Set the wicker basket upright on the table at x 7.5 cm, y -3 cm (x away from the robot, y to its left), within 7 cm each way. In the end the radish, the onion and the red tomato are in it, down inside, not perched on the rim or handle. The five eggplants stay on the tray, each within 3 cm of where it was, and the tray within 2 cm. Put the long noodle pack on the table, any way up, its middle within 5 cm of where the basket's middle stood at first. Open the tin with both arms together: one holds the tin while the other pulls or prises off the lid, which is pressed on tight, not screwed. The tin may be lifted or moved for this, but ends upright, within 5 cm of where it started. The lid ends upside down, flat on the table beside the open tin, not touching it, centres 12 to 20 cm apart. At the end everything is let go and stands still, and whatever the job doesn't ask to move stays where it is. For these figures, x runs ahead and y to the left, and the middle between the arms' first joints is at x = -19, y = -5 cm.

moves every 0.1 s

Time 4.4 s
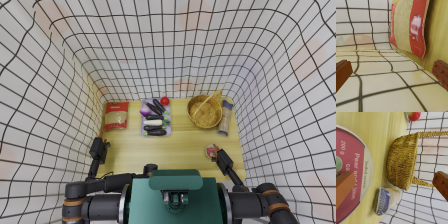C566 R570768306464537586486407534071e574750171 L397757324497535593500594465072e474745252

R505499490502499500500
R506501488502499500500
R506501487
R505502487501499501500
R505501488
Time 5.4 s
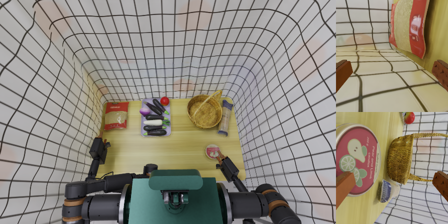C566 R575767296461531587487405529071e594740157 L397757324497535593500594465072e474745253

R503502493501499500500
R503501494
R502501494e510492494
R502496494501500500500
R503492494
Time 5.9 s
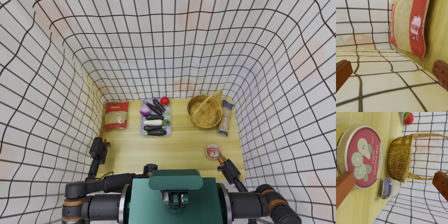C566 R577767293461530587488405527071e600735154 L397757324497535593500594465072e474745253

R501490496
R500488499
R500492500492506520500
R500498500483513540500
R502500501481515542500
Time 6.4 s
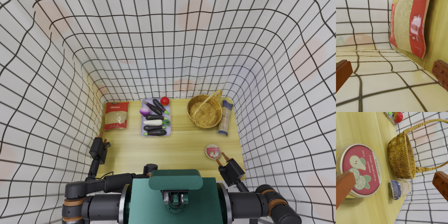C566 R576763292460529587520410540071e595734154 L397757324497535593500594465072e474745253

R502500501481515542500
R501499501481515543500
R502499501481515542500
R502500501481515542500
R501500500481515543500
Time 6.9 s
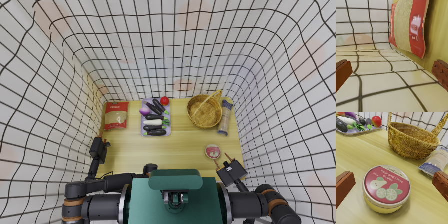C566 R577764292460530586588488545071e577734158 L397757324497535593500594465072e474745253

R501499500490508523500
R501499501499502503500
hold
hold
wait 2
R499507500501499500500e503503500
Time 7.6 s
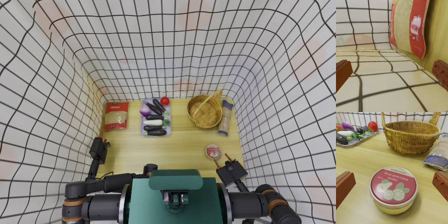C566 R577763292460530587591500542071e573734160 L397757324497535593500594465072e474745253

R498523501503498501500e508509502
R499538501504498503500e512514504
R501545500504499503500e515516505
R504542500504500502500e514515504
R504528500e509510503
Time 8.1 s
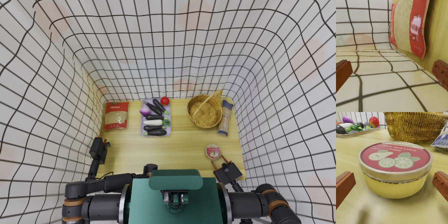C566 R577783292457521588590500544071e579741162 L397757324497535593500594465072e474745253

R502511500e503503501
hold
hold
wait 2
L502500502501501499500e499501500
L510498509502503495500e499501501
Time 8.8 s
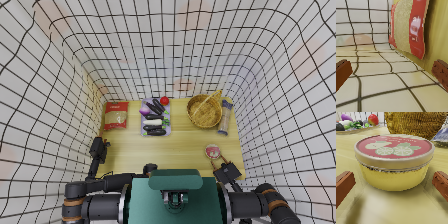C566 R577785292457521588590501544072e580742162 L397758324497535594500594465072e474745253

L521496517504506491500e498502502
L531492525506510488500e498502503
L542488530506513484500e496504504
L552483533506516481500e496503505
L562478532506520480500e495504507
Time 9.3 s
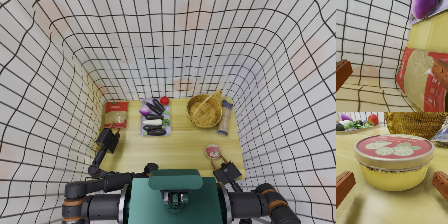C566 R577785292457521588590501544072e580742162 L421751340530520593523593472072e472747255

L570473529505523479500e495504508
L578470523502527480500e494504509
L583468514500530482500e494504511
L586465503498532484500e494503511
L586467491495534488500e494502512
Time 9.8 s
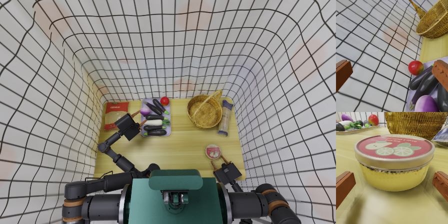C566 R577785292457521588590501544072e580742162 L466734348579500561536581454072e469748260

L584470480493535492500e495501513
L578474470491534497500e495501512
L572480461490533502500e496500512
L564487455490532506500e496499512
L553492453490529510500e497498512
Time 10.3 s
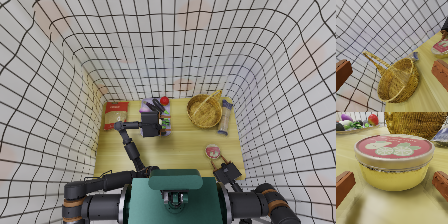C566 R577785292457521588590501544072e580742162 L505723328600508502496567426072e467749266

L543499453491526513500e497498511
L534503455492523514500e498498510
L526506459493519514500e499498508
L518508465495515514500e499498506
L512508472497511512500e499498505
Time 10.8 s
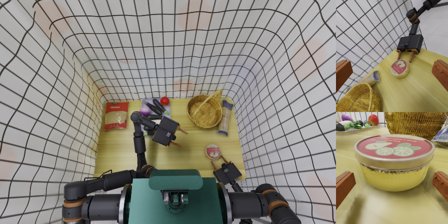C566 R577785292457521588590501544072e580742162 L521725306588530463453549427072e466748271

L508506481498508509500e500499504
L504504489499505505500e500499503
L501501496e500500501
hold
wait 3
L502501502499499500500e499501499
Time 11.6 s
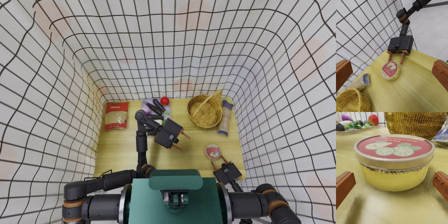C566 R577785292457521588590501544072e580742162 L523727302584535458445545429072e465748271

L508506504497497500500e497505497
L515513507495494501500e494511495
L522520510493492501500e491515492
L526527510492491501500e489519489
L529533509490489502500e487521486
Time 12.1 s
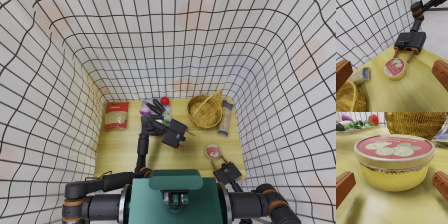C566 R577785292457521588590501544072e580742162 L534737308589531467456535417072e461755267

L531539508489488502500e486523483
L531545505489488502500e484523481
L530548501488488503500e484523479
L527549496488488503500e484521478
L524549492489489502500e484520476
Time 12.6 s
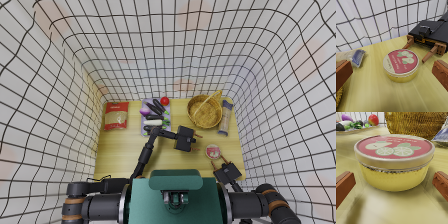C566 R577785292457521588590501544072e580742162 L551761310594529483478514403072e453766257

L521548489490490502500e486517477
L517543487491491502500e487514480
L513535487493493502500e489511483
L509526489495495501500e493507488
L505515493497497500500e496504493
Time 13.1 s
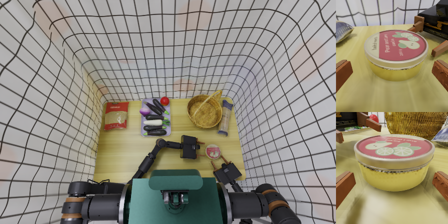C566 R577785292457521588590501544072e580742162 L558779305595530493492501400072e448772248

L502506497e499501498
hold
hold
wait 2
R499501503 L503501499
R497503507 L507502498
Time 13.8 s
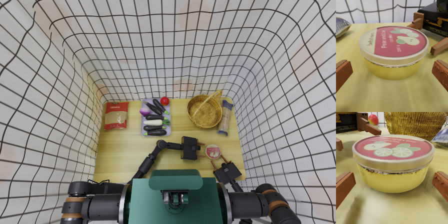C566 R577785293457521588590500544072e580743163 L559781304595530493493500400072e448773247

R496503508 L508502498
R496503508 L508502499
R498501505 L505501499
L505501499
L506502499
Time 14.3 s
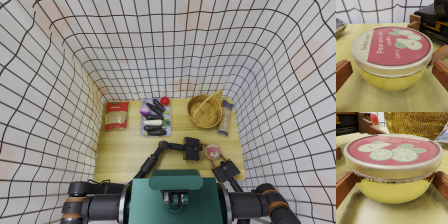C566 R576786295457521588590500544072e580745164 L563782303595530493493500400072e449772247

L504501499
R499500500 L503500499
R499500501 L502500499
R499500501500501500494 L501500499500501500494
R498500501500501500494 L501500499500500500494
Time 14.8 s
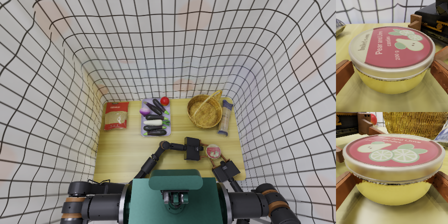C566 R576786296458521588590500543070e579745165 L564782304595530493493500400069e450771248

R498500501 L502500499
L502500498
R498500501500499500491 L502500499500501500493
R497500501500499500491 L502500498500501500493
R498500500500500500492 L501498498500500500493
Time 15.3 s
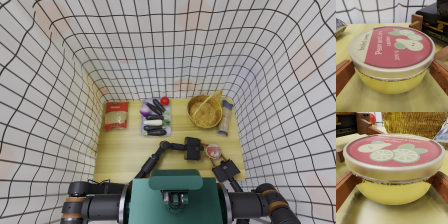C566 R576786296459521589591500542069e579745165 L564782304595530494494500400067e450771248

L501496499
R498500500 L501496499500501500504
L500496498
R498500500 L500496499
L501496499
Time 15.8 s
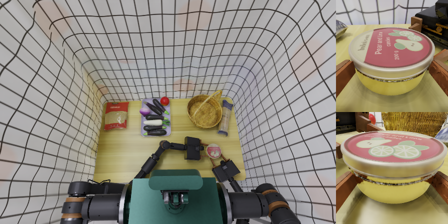C566 R576785296459521589591500542068e579745165 L564780304595530494494500400067e450771248

L501497498
L501497498
L501497499e496502504
L500497499e495502505
R498500500 L500498498
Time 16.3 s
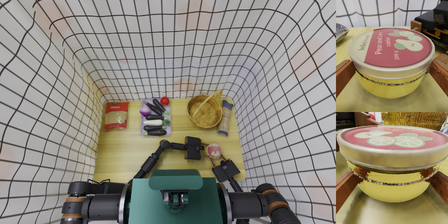C566 R576785296459521589591500542068e579745165 L564779304595530494494500400067e450771249

L501498498
L501498499
L500498499
L500497498
L501497499
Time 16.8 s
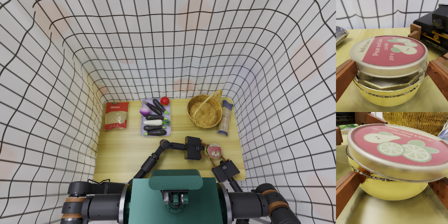C566 R576786296458521588590500543063e579745165 L565777304595530493493500400063e450771249

L501498499
L500498499
hold
hold
hold
hold
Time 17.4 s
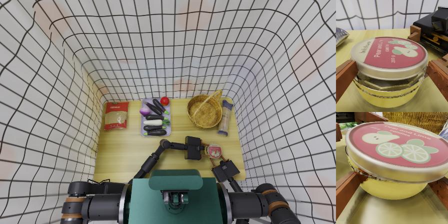C566 R576786296458521588590500543063e579745165 L565777303595530493493500400062e450771249

R504500497501500500509
R509500494501500500509
R507497491
R503494490
R503493490 L503500501
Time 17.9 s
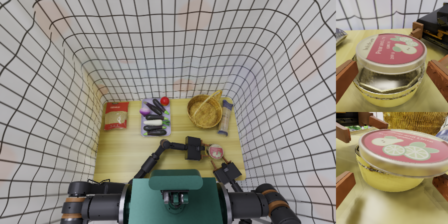C566 R577784292458520588590500543072e580742162 L565777303595530493492500400061e450771249

R503493490 L507500501
R502494490 L505500500500500500514
R501494489 L501499500500500500510
R502494489 L505499500
R502494489 L511500500e502498507
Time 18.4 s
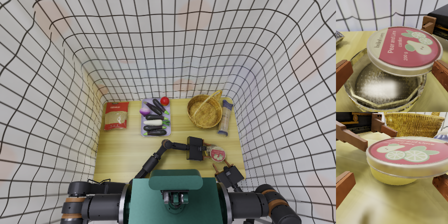C566 R578780287458520588590500543072e580735158 L568776302595530492492499400071e452770250

R501494489 L512500500e502497508
R501494490 L511500500
R501497494 L506501500
R501496496499501499500 L506500500
R501493495498501499500 L509500500
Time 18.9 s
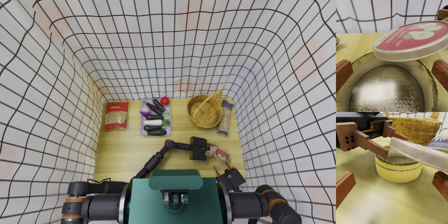C566 R579777283458521588590500543072e579729156 L573777302595530492492499400071e453768252

R501494495 L508499499
R501494498499502499500 L507499499
R501493499498503499500 L507500500
R500493499498503500500 L506500500
R500495499 L505499500
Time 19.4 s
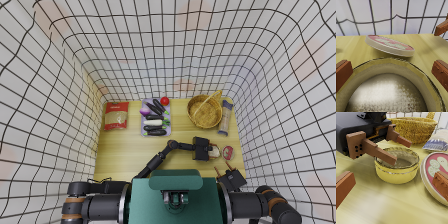C566 R579774282462524589592500540072e576724154 L577777302595530492492499400071e456766253

R501493499498503499500 L500495500e496501505
R501489499496505498500 L495490501e493504505
R500492499498503499500 L495493501501500501460
L497497500501500500460
L499498500500500500468
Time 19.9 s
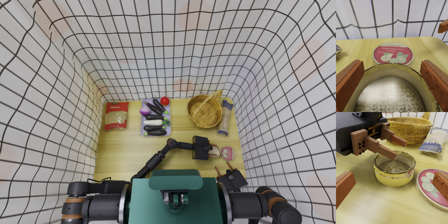C566 R579770281466528590594500535072e571718154 L576773303595530493492500400044e454767255

L499499500500500500480
L499497500500500500491
L499497500
L499498500
L499499501
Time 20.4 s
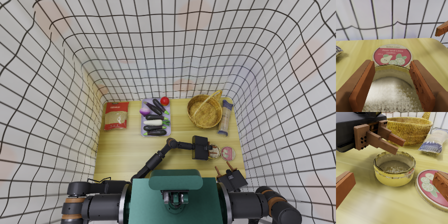C566 R579770281466528590594500535072e571718154 L576772303595530493492499400030e454767255

L498498501e495502505
L498498500e494502505
L499499500
L499499500
hold
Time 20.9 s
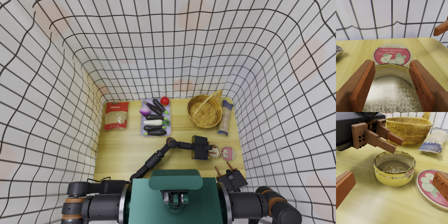C566 R579770281466528590594500535072e571718154 L575771302595530492492500400030e453767256

hold
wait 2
R504502504499502500500 L495501501
R508504508499504500500 L489503502500501501500
R505502506 L492503501
R505502506500502500500 L493503502501501501500
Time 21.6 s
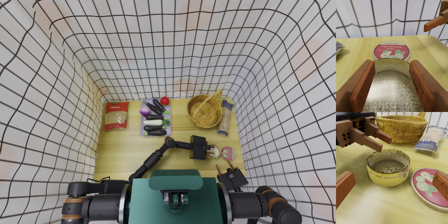C566 R582771284470529591595499532072e570721155 L572772303595531491491500400030e451768257

R509504508499504500500 L489504502501501502500
R505502506499503500500 L492503502
R505502506499503500500 L492503502500501501500
R509503508499504500500 L489503502
R505501505 L493502502
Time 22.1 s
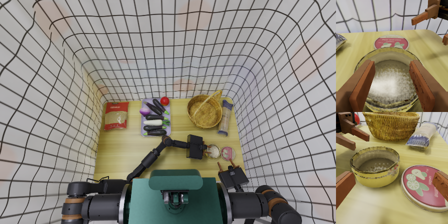C566 R586773287476531592597500525072e567724158 L567774304594534490489500401030e448770258

R505502506500503500500 L493503501500501502500
R509504508499505500500 L489504501
R505501505 L492503502
R505502506500502500500 L493505502501501502500
R508504508499504499500 L491507501
